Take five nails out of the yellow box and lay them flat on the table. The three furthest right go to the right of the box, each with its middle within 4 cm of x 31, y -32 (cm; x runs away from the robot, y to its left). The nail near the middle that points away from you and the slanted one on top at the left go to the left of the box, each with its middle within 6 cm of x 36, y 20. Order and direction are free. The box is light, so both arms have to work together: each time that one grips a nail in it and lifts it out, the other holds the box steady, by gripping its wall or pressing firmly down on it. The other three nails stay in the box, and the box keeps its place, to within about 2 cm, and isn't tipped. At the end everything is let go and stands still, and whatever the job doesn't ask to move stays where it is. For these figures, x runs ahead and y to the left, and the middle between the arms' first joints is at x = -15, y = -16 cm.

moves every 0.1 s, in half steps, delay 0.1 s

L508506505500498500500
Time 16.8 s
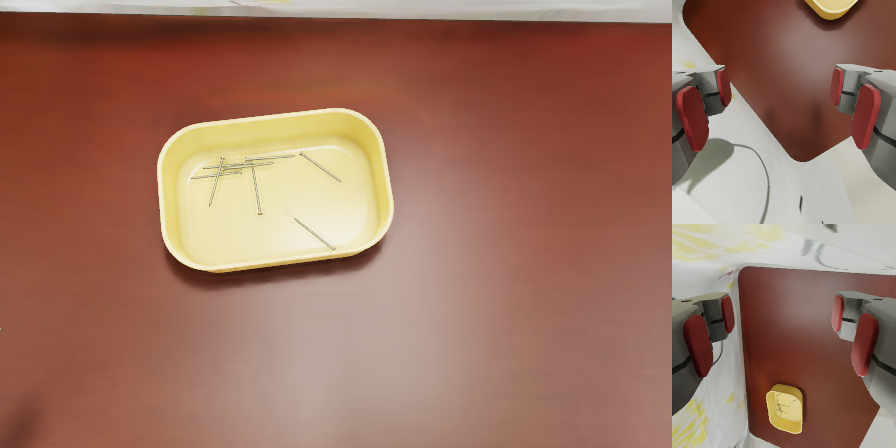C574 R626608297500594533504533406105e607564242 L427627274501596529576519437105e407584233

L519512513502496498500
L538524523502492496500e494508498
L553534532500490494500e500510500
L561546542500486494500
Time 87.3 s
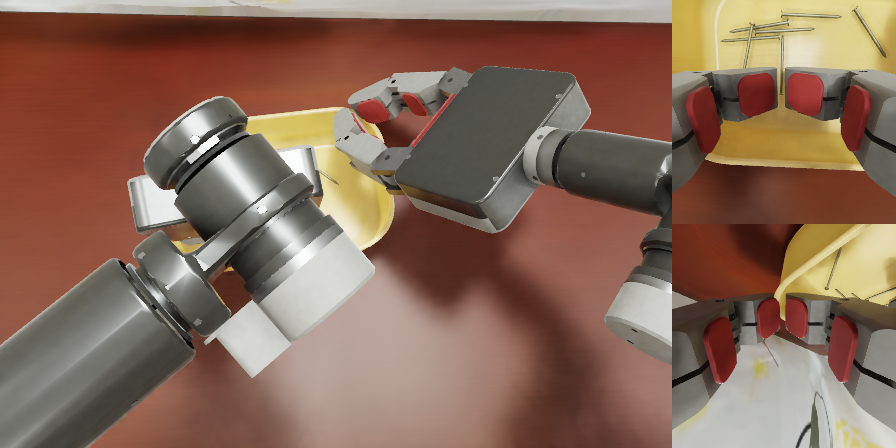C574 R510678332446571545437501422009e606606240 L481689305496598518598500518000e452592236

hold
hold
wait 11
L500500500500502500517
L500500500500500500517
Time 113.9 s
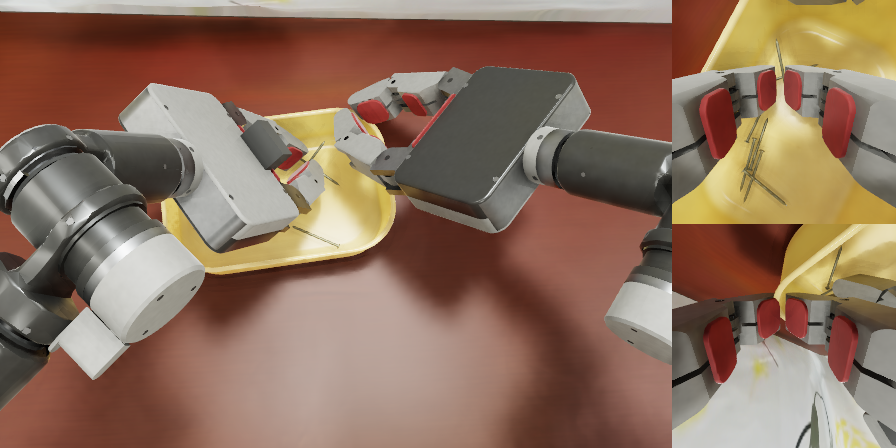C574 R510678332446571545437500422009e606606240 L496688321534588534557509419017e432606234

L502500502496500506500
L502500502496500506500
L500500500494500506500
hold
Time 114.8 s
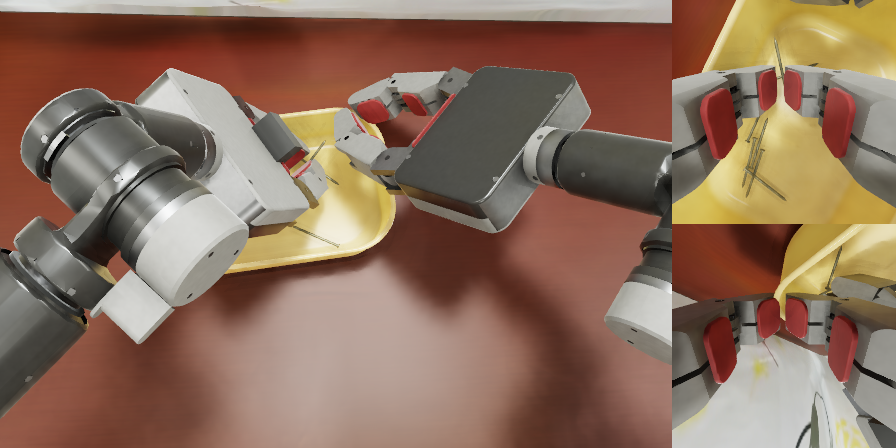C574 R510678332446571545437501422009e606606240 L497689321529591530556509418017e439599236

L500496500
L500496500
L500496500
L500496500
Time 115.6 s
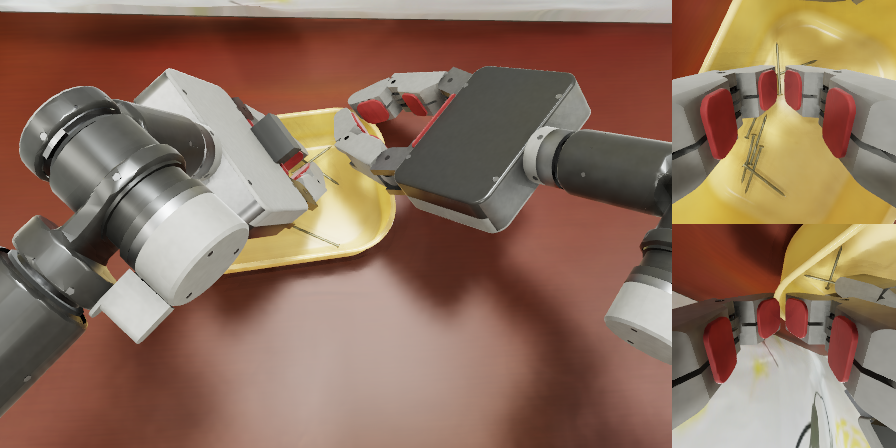C574 R510678332446571545437501422009e606606240 L496688320529591529556509418017e439599236

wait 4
L500498498500496498506
L500496498500494498506
L500496498500494498500
L500496498498492496500
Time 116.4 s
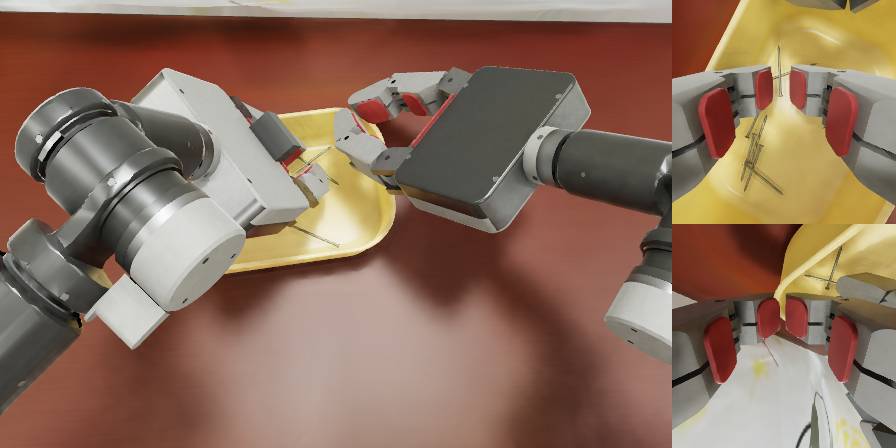C574 R510678332446571545437501422009e606606240 L496687320529591530559508420022e438600236

L500496498498492496500
L502494498500492496500
L502496498500494496500
L500496498500494496500
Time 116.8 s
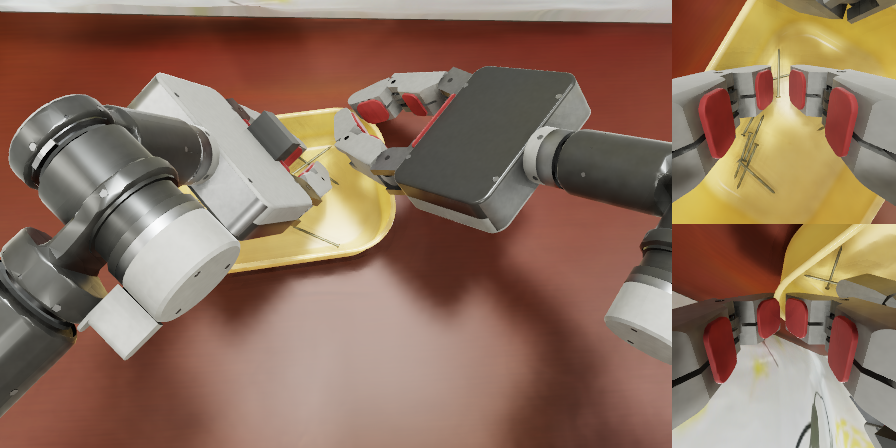C574 R510678332446571545437501422009e606606240 L497686320530590531563506423022e437601236

L500496498498492496500
L500496498498492496500
L500494498500492496500
L500496498500494496500
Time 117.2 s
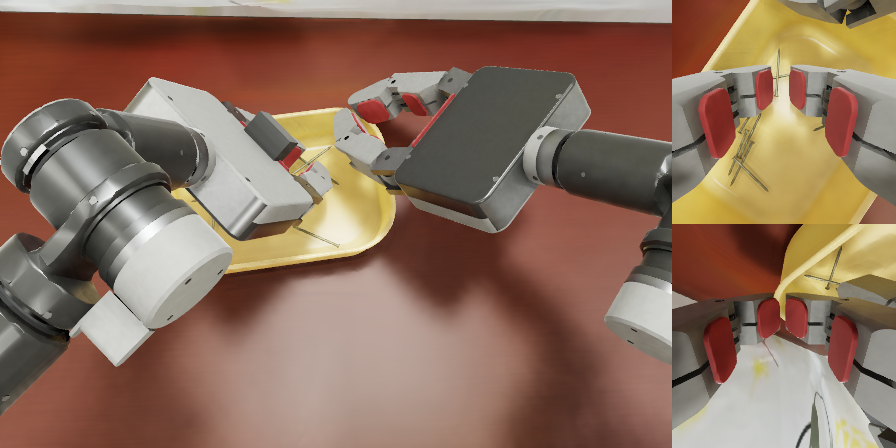C574 R510678332446571545437501422009e606606240 L497685320531590531567503425022e436602235

L500498498498494496500
L500496498498492496500
hold
hold
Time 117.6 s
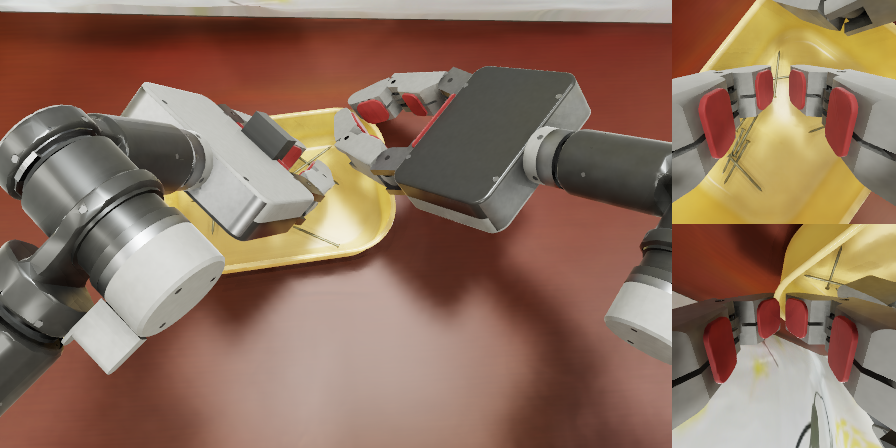C574 R510678332446571545437501422009e606606240 L497684319532589532570501429022e435604235

hold
hold
L498500502502498498500
L498500502506498496500
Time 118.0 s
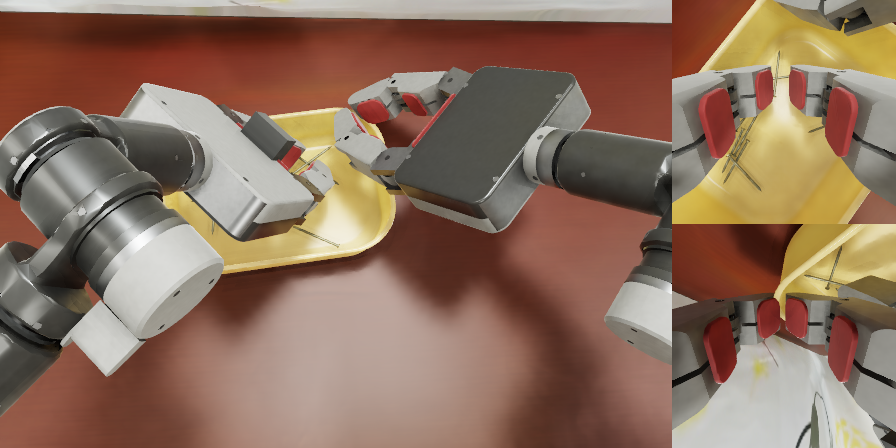C574 R510678332446571545437501422009e606606240 L497684319532589533571501429022e434605234

L498502500506500494500
L498502502506500494500
L498502504506500496500
L500502502504500496500
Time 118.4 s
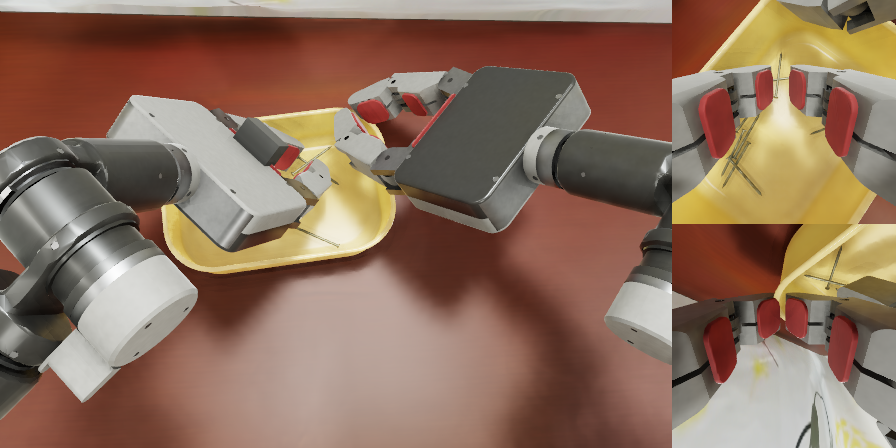C574 R510678332446571545437501422009e606606240 L497685320535586536571501429022e431610232

L498502502504498494500
L498500502506500494500
L498502502506500496500
L498502502506498496500
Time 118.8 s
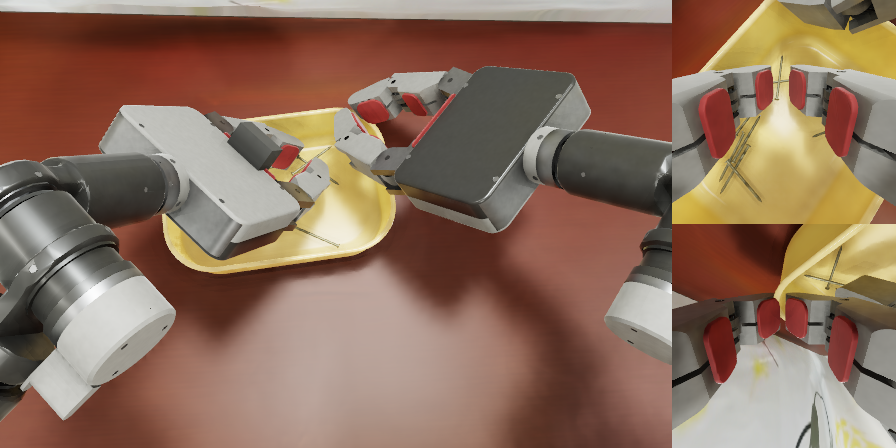C574 R510678332446571545437501422009e606606240 L496685320539584539571500429022e427614230

L498502502506500494500
L498500502506500494500
L498500502506498496500
L500502500506500496500
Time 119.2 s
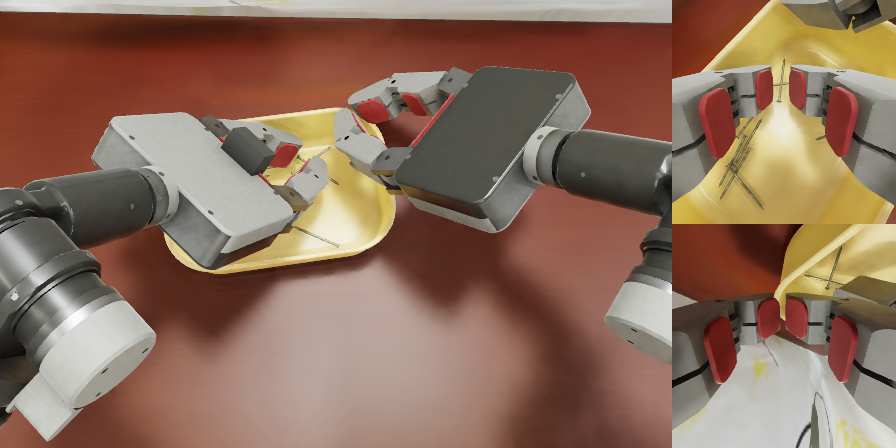C574 R510678332446571545437501422009e606606240 L496685321541581542571500429022e425618227

L500502500
hold
hold
hold
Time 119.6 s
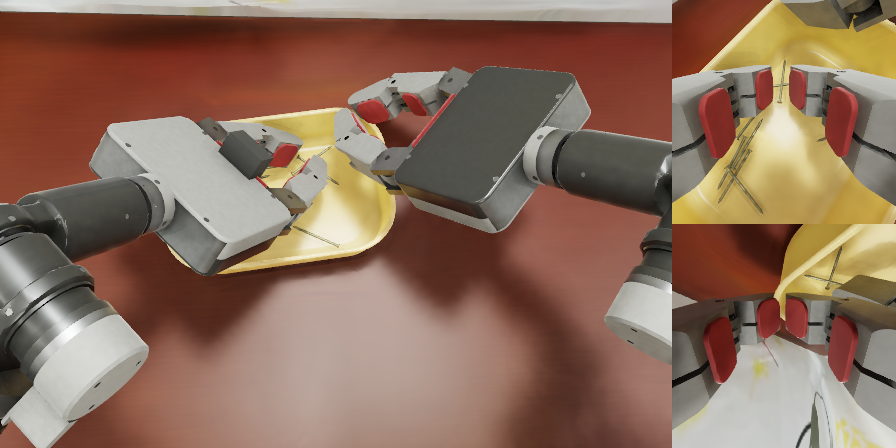C574 R510678332446571545437501422009e606606240 L496685321543579544571501430022e423620225

L500500500
L500502500
L500504500
L498504500
hold
L500504500
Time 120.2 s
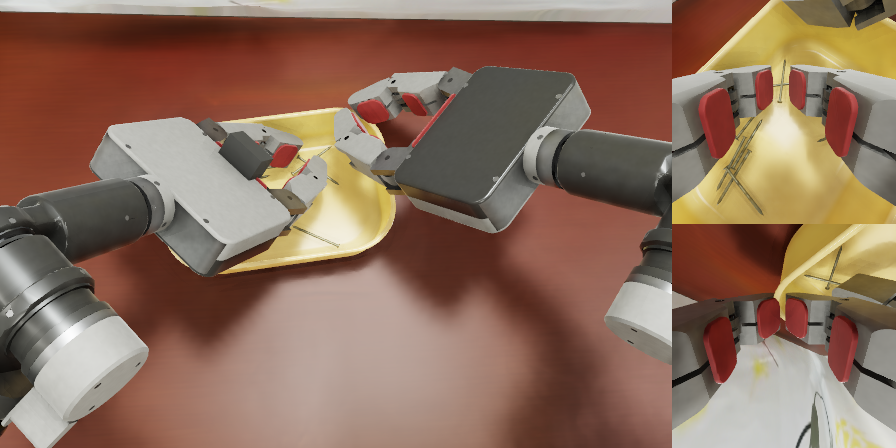C574 R510678332446571545437501422009e606606240 L496686321543579544571501430022e423620225

L500506500
L500504500
L500506500
hold
